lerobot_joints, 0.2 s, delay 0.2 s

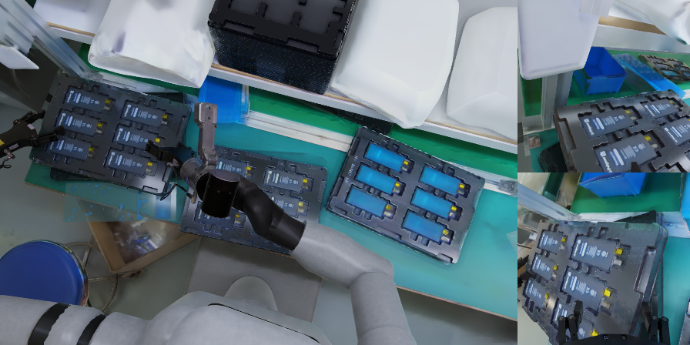R joints 39 -5 -75 -82 99 11 -47, 349 293 103, 36 69 -63, 28 -72 -63, 71. L joints 33 70 -10 -52 -71 -5 -67, 331 586 97, 76 -47 -45, -38 -88 27, 71. Camera 184 22 998, 18 5 -98, 27 -96 0
{"right_j1.pos": 38.8, "right_j2.pos": -5.0, "right_j3.pos": -75.2, "right_j4.pos": -82.5, "right_j5.pos": 99.5, "right_j6.pos": 11.5, "right_j7.pos": -47.0, "right_grip.pos": 100, "left_j1.pos": 32.8, "left_j2.pos": 69.5, "left_j3.pos": -9.5, "left_j4.pos": -51.6, "left_j5.pos": -70.7, "left_j6.pos": -5.0, "left_j7.pos": -67.0, "left_grip.pos": 100}

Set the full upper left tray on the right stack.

{"right_j1.pos": 38.2, "right_j2.pos": -0.8, "right_j3.pos": -74.5, "right_j4.pos": -87.9, "right_j5.pos": 100.5, "right_j6.pos": 12.1, "right_j7.pos": -47.2, "right_grip.pos": 100, "left_j1.pos": 39.9, "left_j2.pos": 69.1, "left_j3.pos": -14.2, "left_j4.pos": -59.6, "left_j5.pos": -71.7, "left_j6.pos": -5.0, "left_j7.pos": -63.4, "left_grip.pos": 100}
